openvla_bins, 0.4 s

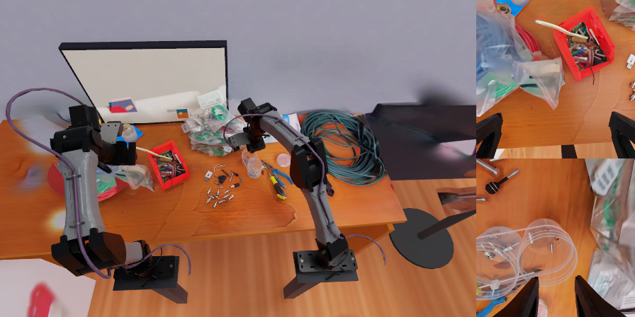R 54 -44 1088, -10 43 90, -25 -88 40, 30. L -369 -4 816, -3 14 99, 100 -3 3, 90. Camera 977, 1 -56 -83

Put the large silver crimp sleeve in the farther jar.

168 120 111 130 130 127 144 128 128 128 128 128 128 255
